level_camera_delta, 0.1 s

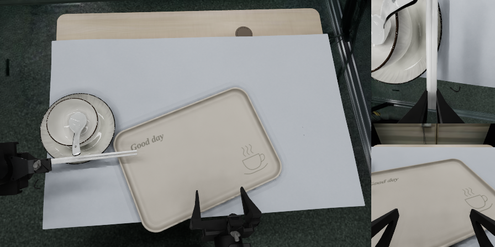R 114 610 -23, -7 37 92, 100 0 8, 99. L -306 627 45, 22 96 20, 11 17 -98, 10. Camera 685, 6 97 22, 100 -6 0

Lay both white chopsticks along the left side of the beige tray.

R499498501 L503494493501500499490
